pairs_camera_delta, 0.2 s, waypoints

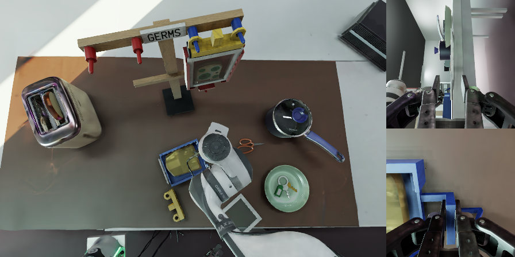R 70 91 736, 3 14 99, 92 -39 3, 13. L 112 517 691, 60 -79 13, -1 15 99, 36. Camera 763, 2 -15 -99

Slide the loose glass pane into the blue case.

R: position x=+0 y=+0 z=+0 grip=-13 | L: position x=+19 y=-19 z=+5 rotation rx=+0.0 ry=-0.2 rz=-0.5 grip=-1
